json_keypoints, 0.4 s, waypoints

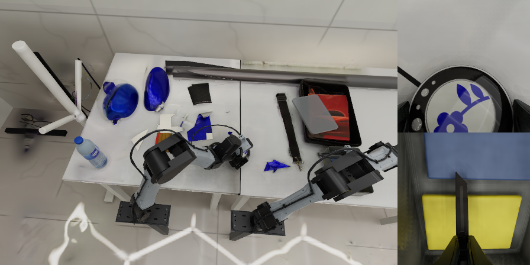R 196 -591 52, 3 -4 -100, 4 -100 4, 9. L 298 -166 16, 46 -61 -65, -82 -57 -5, 84. Camera -137 0 931, 50 3 -87, 8 -100 0
{"right": {"points": [192.4, -587.0, 171.7, 195.4, -576.9, 51.3, 196.5, -606.1, 52.4]}, "left": {"points": [243.0, -93.1, 94.3, 255.5, -195.6, 14.1, 340.5, -136.4, 18.8]}}

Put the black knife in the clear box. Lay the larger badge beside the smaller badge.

{"right": {"points": [192.5, -587.1, 171.6, 195.9, -581.8, 51.3, 196.7, -601.7, 52.1]}, "left": {"points": [243.0, -92.8, 93.9, 249.6, -199.5, 13.5, 346.5, -132.1, 18.8]}}
